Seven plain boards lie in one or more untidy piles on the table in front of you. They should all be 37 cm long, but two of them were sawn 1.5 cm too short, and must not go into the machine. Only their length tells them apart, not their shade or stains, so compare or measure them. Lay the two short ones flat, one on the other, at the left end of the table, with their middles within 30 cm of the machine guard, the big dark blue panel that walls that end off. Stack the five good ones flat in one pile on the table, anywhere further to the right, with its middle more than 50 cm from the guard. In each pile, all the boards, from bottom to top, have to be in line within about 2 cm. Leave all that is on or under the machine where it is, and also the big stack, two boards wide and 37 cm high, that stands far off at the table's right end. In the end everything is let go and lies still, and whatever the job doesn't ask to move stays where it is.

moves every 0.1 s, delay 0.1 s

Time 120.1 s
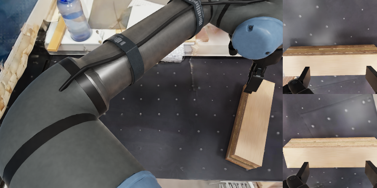C560 R630625311483598508457500410088 L583627334515599493545499590087

hold
hold
hold
hold
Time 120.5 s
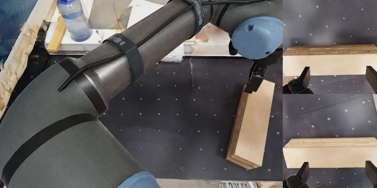C560 R630625311483598508457500410088 L583626334516599493545499590087

hold
hold
hold
hold
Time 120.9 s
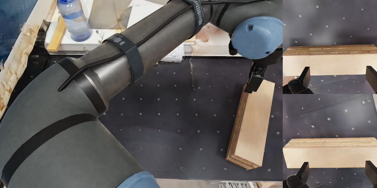C560 R630625311483598508457500410088 L583626334516599493545499590087

done
